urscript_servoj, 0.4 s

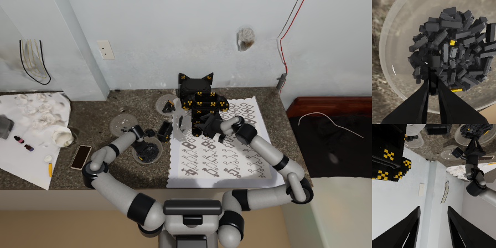R joints 34 120 103 -126 -50 -45 9, 388 -48 364, 54 69 -48, -82 56 -12, 40. L joints -84 56 -88 -95 48 59 -38, 403 282 55, -1 0 -100, -76 -65 1, 13. Camera -121 22 1140, 54 -1 -84, -1 -100 0
servoj([0.5853, 2.0907, 1.8025, -2.2035, -0.8664, -0.7833, 0.1487]) # right
rq_move(141) # right
servoj([-1.4720, 0.9830, -1.5328, -1.6545, 0.8340, 1.0333, -0.6711]) # left
rq_move(217) # left

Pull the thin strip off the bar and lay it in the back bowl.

servoj([-1.4651, 0.9749, -1.5281, -1.6496, 0.8444, 1.0313, -0.6516]) # left
rq_move(183) # left
